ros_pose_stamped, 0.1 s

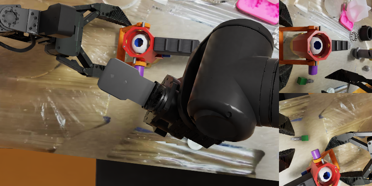R 205 -30 68, 15 38 -91, 89 -45 -4, 30. L 308 34 29, -7 -69 -72, -100 10 0, 78. Camera 146 -210 901, 8 25 -96, 2 -97 -25
right_pose: {position: {x: 0.2050, y: -0.0301, z: 0.0680}, orientation: {x: -0.835, y: -0.510, z: -0.167, w: 0.123}}
right_gripper: {position: 0.0302}
left_pose: {position: {x: 0.3084, y: 0.0344, z: 0.0291}, orientation: {x: 0.622, y: -0.686, z: 0.253, w: 0.279}}
left_gripper: {position: 0.0775}

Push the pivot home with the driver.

right_pose: {position: {x: 0.2045, y: -0.0201, z: 0.0608}, orientation: {x: -0.831, y: -0.518, z: -0.163, w: 0.121}}
right_gripper: {position: 0.0310}
left_pose: {position: {x: 0.3084, y: 0.0343, z: 0.0292}, orientation: {x: 0.623, y: -0.686, z: 0.253, w: 0.278}}
left_gripper: {position: 0.0365}
